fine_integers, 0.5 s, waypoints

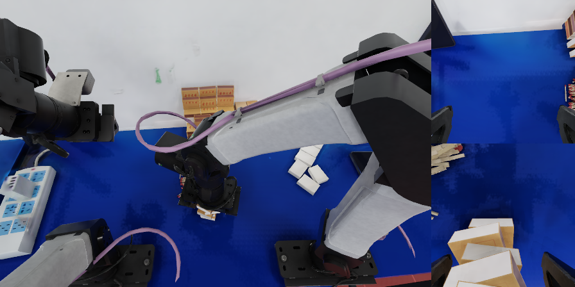R 118 8 33, -1 -1 -100, -22 -98 2, 75. L 221 250 206, 55 1 -83, 1 -100 0, 87. Camera -86 7 546, 61 -2 -79, -3 -100 1
11807,820,3330,31080,-3475,-189,7518,22069,24979,20623,-30054,-152,-9032,8749

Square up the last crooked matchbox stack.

12035,1122,2158,31052,-3508,-104,7600,22069,24978,20620,-30050,-124,-9029,8760
